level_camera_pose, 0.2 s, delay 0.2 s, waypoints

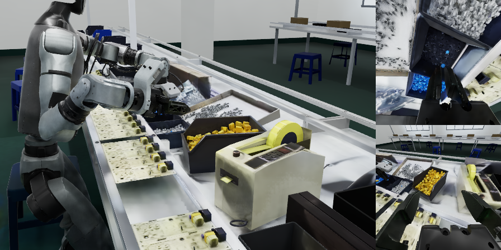R -33 234 814, 70 30 64, 67 4 -75, 82. L -100 390 1278, -1 100 -1, -77 -1 -64, 7. Camera 467, 0 33 95, 100 0 0
R492558454570530564567504425082 L475597570499600499423499436007

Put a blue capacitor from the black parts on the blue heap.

R492558454570530565567504426082 L474597572499600499424498435000
